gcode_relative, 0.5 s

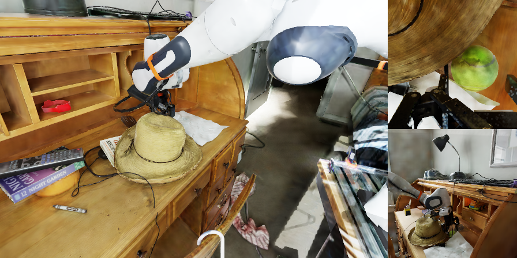R 742 -253 51, 10 -25 -96, 94 -29 17, 72. Camera 385 461 439, 24 -84 -48, -95 -31 6

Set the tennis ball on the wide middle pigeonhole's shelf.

G91 G1 X4.5 Y-1.7 Z-4.4 A2.6 B-0.4 C-0.1 S71.7
